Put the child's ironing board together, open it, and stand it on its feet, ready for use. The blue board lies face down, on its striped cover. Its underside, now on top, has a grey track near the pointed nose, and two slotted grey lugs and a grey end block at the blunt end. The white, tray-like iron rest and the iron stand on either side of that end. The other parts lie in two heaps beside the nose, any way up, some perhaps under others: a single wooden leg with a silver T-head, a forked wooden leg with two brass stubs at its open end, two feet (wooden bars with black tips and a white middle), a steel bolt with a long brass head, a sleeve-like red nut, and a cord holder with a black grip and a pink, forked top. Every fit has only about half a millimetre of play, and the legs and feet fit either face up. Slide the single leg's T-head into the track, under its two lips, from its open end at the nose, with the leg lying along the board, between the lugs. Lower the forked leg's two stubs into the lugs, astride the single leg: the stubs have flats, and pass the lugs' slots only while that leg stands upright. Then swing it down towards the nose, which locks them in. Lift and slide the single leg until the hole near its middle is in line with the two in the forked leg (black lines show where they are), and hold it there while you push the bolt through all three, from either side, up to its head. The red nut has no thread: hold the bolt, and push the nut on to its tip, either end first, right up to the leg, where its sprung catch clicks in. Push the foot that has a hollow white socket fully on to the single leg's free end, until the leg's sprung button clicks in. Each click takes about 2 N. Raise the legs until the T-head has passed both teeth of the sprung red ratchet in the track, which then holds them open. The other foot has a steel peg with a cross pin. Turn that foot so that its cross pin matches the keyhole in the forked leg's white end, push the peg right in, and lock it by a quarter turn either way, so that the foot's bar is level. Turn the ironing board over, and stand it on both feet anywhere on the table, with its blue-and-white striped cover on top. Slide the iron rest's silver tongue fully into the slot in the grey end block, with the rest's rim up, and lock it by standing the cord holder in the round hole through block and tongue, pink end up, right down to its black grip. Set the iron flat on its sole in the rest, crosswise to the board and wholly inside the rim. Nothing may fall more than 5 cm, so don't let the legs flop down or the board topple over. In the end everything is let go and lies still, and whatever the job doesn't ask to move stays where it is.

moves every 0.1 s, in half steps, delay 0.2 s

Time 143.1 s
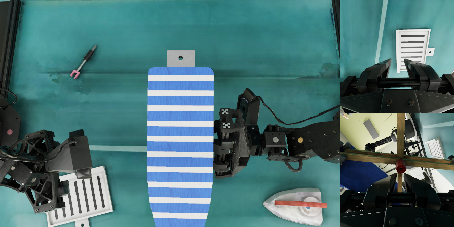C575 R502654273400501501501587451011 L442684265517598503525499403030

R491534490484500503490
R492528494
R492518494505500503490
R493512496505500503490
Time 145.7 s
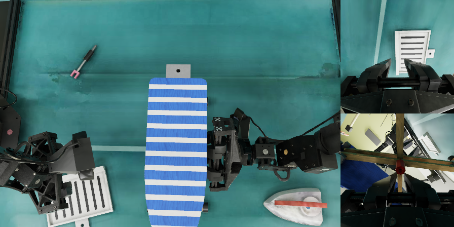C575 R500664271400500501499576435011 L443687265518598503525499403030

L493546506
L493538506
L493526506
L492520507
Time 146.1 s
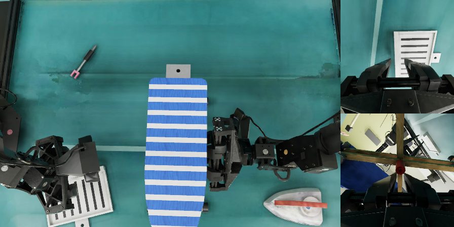C575 R500664271400500501499576435011 L444695265518598503525499403030

L492512507
L492508507
L490506507
L491506505
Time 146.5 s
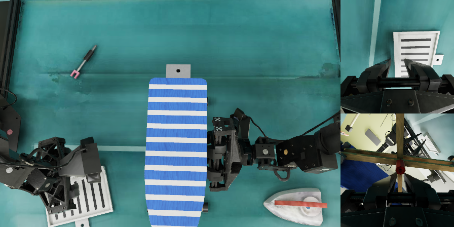C575 R500664271400500501499576435011 L444697265518598503525499403030

L492504507
L492504507
L493504506
L497502503
hold
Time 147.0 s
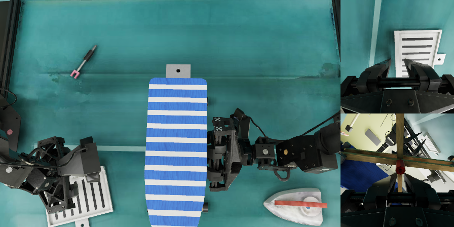C575 R500664271400500501499576435011 L443698265517598504525499403030

hold
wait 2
L500500500500500500469
L500500500500500500469
L500500500500500500482
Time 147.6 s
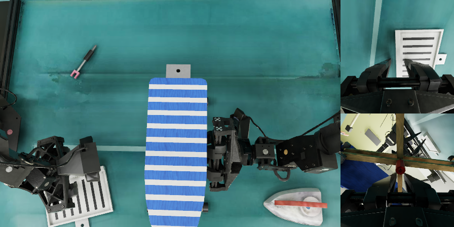C575 R500664271400500501499576435011 L443698265517598504525499403024

L500500500500500500491
L500500500500500500491
L500500500500500500491
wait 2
L500490500
L500480500
L503456503
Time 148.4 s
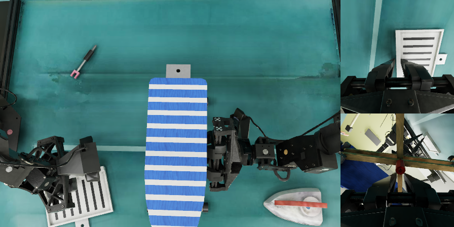C575 R500664271400500501499576435011 L443698265517598504525500403010

L509436504
L520426527497502497491
L531426549499504496491
L543430581499504496491
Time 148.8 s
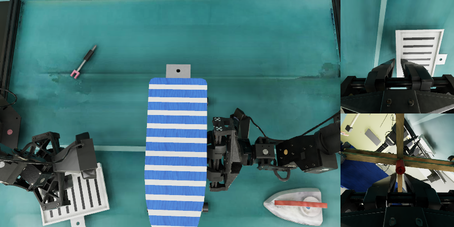C575 R500664271400500501499576435011 L442692267515599505524501403010

L548434601499506496491
L551436612497504497491
L554434613497504497491
L554434613498506494491
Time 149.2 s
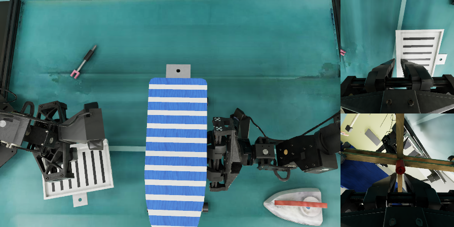C575 R500664271400500501499576435011 L447682282515599504518501402010

L555436615498506494491
L553438618499506496491
L556438619499508496491
L556438619499508496491
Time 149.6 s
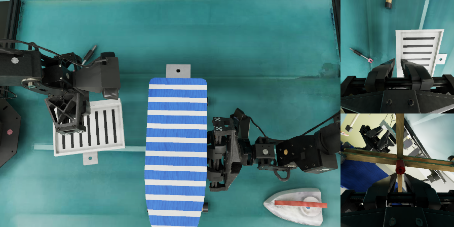C575 R500664271400500501499576435011 L455672303516599502512500401010

L556436619500508494491
L556434619500508494491
L556434619500508494491
L554434620501508496491
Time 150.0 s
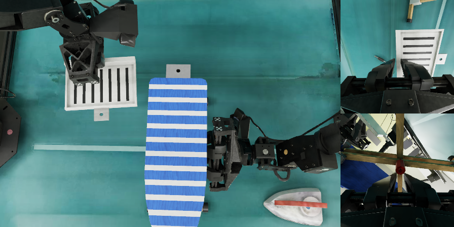C575 R500664271400500501499576435011 L463663324517599500506499400010

L554432622500508494491
L559436610500508494491
L564440598502508493491
L583454561502506493491
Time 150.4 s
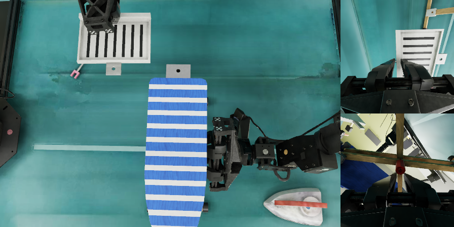C575 R500664271400500501499576435011 L472655345517599499501499400010

L597466532502504493491
L612474507502504493491
L622478489500504494491
L608478477502504493491
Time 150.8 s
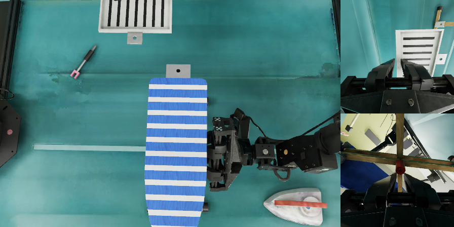C575 R500664271400500501499576435011 L484651358517599499499499400010

L592476473502502493491
L559472468504502493491
L537472464502502493491
L520468463502502493491
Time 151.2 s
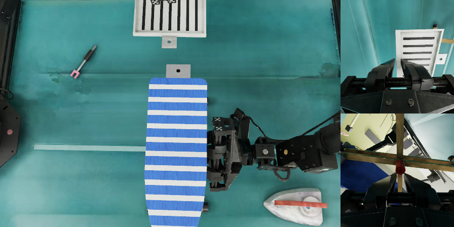C575 R500664271400500501499576435011 L500653355516599498498498400010

L515468464502502493491
L509470468502502493491
L506464471504502491491
L506458479504502491491
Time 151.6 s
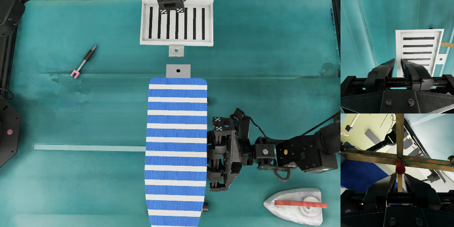C575 R500664271400500501499576435011 L503654351515599498498498400010

L506454484505502488491
L507454488504502491491
L507454488504502491491
L507454488504502491491
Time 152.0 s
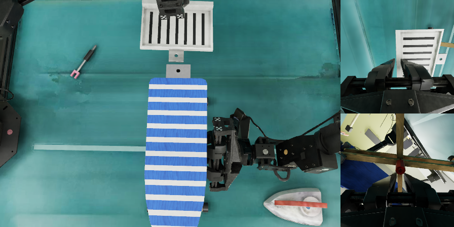C575 R500664271400500501499576435011 L503655349515599498498498400010

L509454489503502489491
L507458490504500491491
L507474494502500493491
L503484497
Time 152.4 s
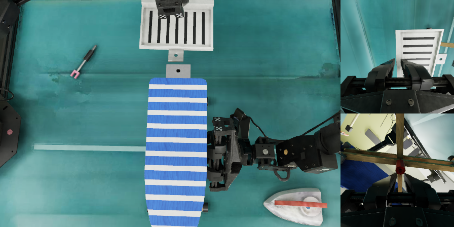C575 R500664271400500501499576435011 L503652348517599498497499400010

L502496499
L501496502
hold
hold
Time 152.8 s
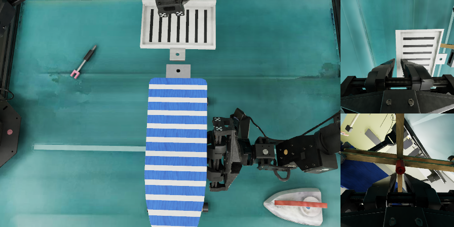C575 R500664271400500501499576435011 L504650347519598499497499400010

hold
L500500500
L499500498
L499498496
L500500494
L502500493
L501504489
L499504490
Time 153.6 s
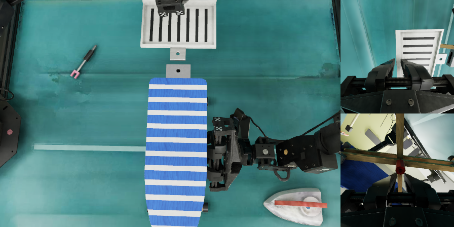C575 R500664271400500501499576435011 L504649347520598499497500400010

L499504490
L497506490
L497510488
L497510488
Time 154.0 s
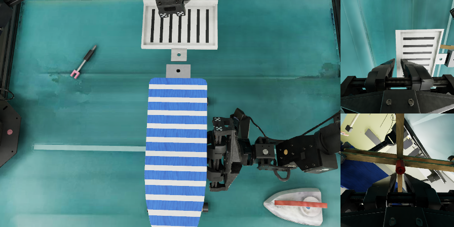C575 R500664271400500501499576435011 L505648346521598499497500400010

L497510488
L495510491
L497510490
L496510493
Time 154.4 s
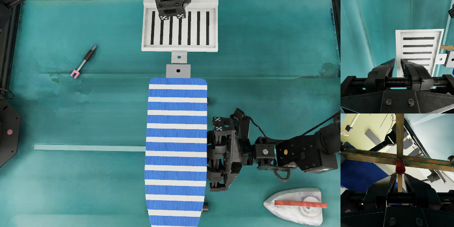C575 R500664271400500501499576435011 L505648345521598499497500400010

L496510493
L496512493
L496512493
L496510493
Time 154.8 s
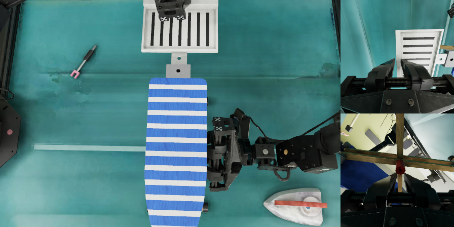C575 R500664271400500501499576435011 L505648344521598499497500400010

L496510495
L496512495
L498510494
L497508497
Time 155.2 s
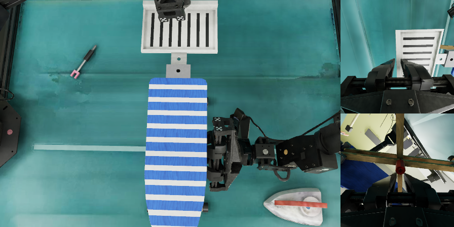C575 R500664271400500501499576435011 L504648344521598499498500400010

L500504494
L503500495
hold
hold
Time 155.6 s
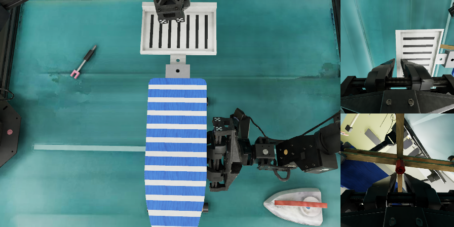C575 R500664271400500501499576435011 L504649344520598499497500400010

hold
L499500504
L497502505
L497502505
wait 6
L500498500
L498500501
L499500498502498499491
L499500498
L499498496
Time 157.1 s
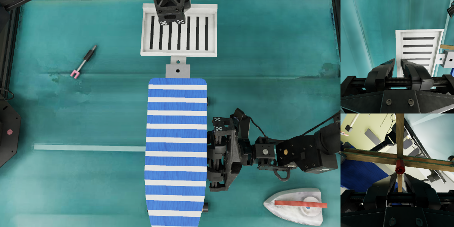C575 R500664271400500501499576435011 L504649343519598499497499400010

L498500494
L498500492
L499500490
L499500490
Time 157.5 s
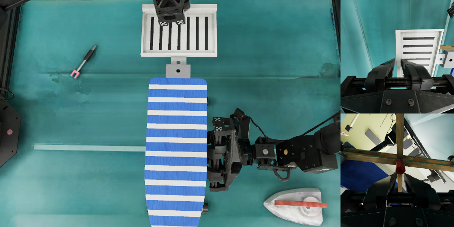C575 R500664271400500501499576435011 L504649343520598499499500400010

L500500485
L501498481
L502498477
L503498474
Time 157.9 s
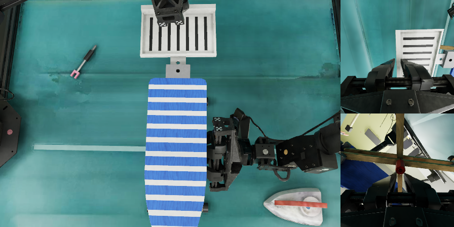C575 R500664271400500501499576435011 L503649343520598500500500400010

L503500474
L503498474
L502498479
L503498482
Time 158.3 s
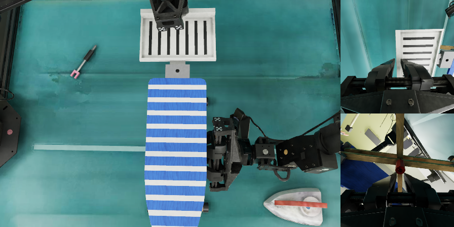C575 R500664271400500501499576435011 L503649340520598500500500400010

L502498487
L503498489
L504496491
L504498491
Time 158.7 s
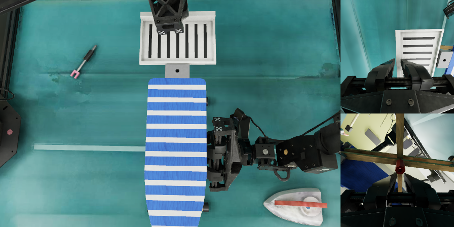C575 R500664271400500501499576435011 L503649339520598500499500400010

L503498489
L502500491
L503500495
hold
hold
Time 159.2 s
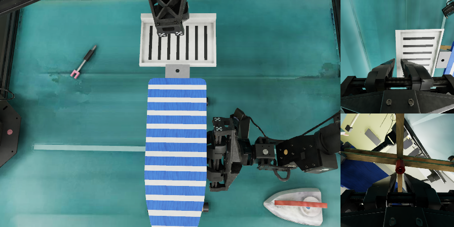C575 R500664271400500501499576435011 L503649338520598500498500400010

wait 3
R499500498500500500521 L500502500500500500519
R499500498500500500521 L502498499499500498519
R499498498500500500516 L500498500499500498514
L499498502
L497500505
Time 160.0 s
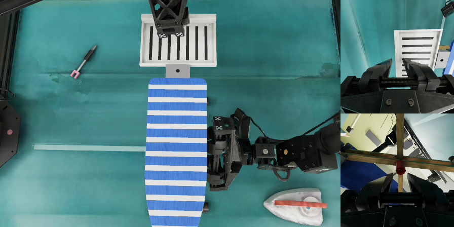C575 R500664271400500502499575434030 L504649337520598500498500400026

hold
L497502503
R502498499 L497500503
R506498498 L499498502
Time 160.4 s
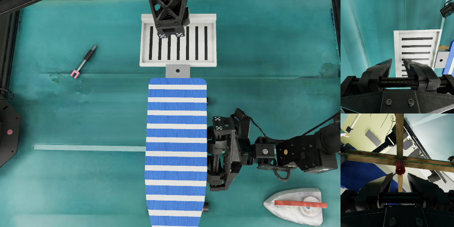C575 R500664271400500502499575434031 L504649337520598500498500400027

R525498499 L492480502
R543498498 L488464503501502502500
R565498495 L470456505507514504500
R579498493 L450456508514526504500
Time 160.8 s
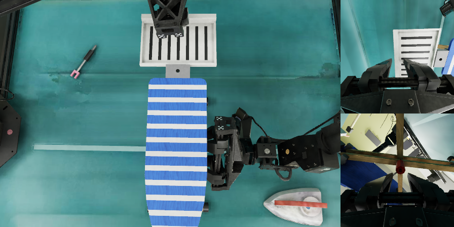C575 R502664272400500502499576434031 L503648337519598499498500400027

R585500492505494494500 L422478512522544510506
R586500487511488486500 L400506513527556515506
R584506480525478472500 L389524514530564518500
R583514470539468462500 L387528514533566520500
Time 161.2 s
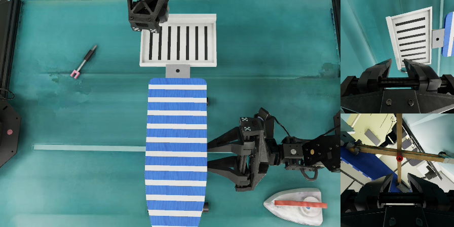C575 R515663271400502500501577436031 L493642337516599505476508403030

R583522463548458459500 L387532514533566520500
R583526463555454459500 L387532512533568520500
R580528468560452464500 L395542512533568522500
R577526471561452467500 L406552513533566522500
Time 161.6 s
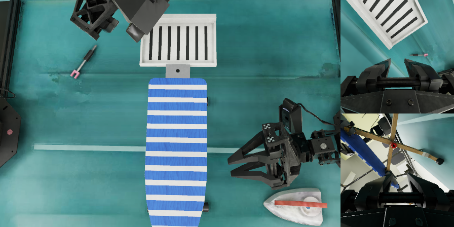C575 R528664265404523483528587459031 L474645338512598518436522426032

R572526475562452471500 L429572513531566522500
R570526475563450473500 L446586514531568522500
R565522473564448475500 L458598512532568524500
R556514471562446478500 L464602513532568524500
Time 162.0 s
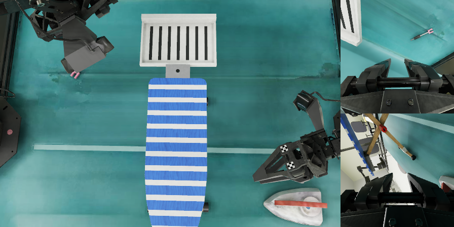C575 R542667260417548471549587504031 L459652339514593533409526466032

R550510473563446480500 L464604513532570524500
R549510475561446480500 L466604512534570523500
R543506477561446482500 L465600510531566522500
R544506479561446480500 L470596505528564523500
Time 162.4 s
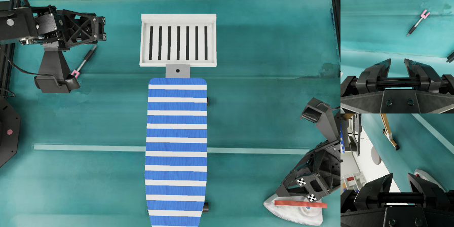C575 R553670256435570470550569552031 L453667341521587545402517513032

R542506479561446480500 L475578499518548520500
R540506480561446480500 L480564495509534518500
R536506481559448481500 L484546496502516514500
R533506484559450481500 L487534498499506511500
